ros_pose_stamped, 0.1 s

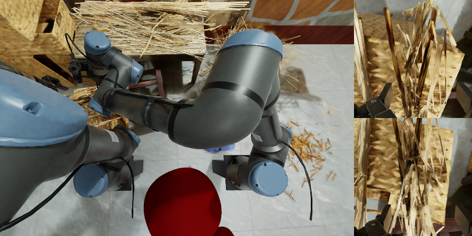R 400 384 513, -8 42 -91, 95 31 6, 80. L 349 523 520, 12 -14 -98, 93 35 7, 80. Camera 82 14 1183, 24 -1 -97, 0 -100 1
right_pose: {position: {x: 0.3997, y: 0.3840, z: 0.5127}, orientation: {x: -0.568, y: -0.794, z: -0.149, w: 0.157}}
right_gripper: {position: 0.0804}
left_pose: {position: {x: 0.3486, y: 0.5229, z: 0.5198}, orientation: {x: 0.568, y: 0.818, z: -0.022, w: 0.091}}
left_gripper: {position: 0.0802}

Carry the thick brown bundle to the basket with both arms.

right_pose: {position: {x: 0.3998, y: 0.3850, z: 0.5319}, orientation: {x: -0.567, y: -0.794, z: -0.152, w: 0.158}}
right_gripper: {position: 0.0803}
left_pose: {position: {x: 0.3493, y: 0.5235, z: 0.5359}, orientation: {x: 0.568, y: 0.818, z: -0.021, w: 0.090}}
left_gripper: {position: 0.0796}
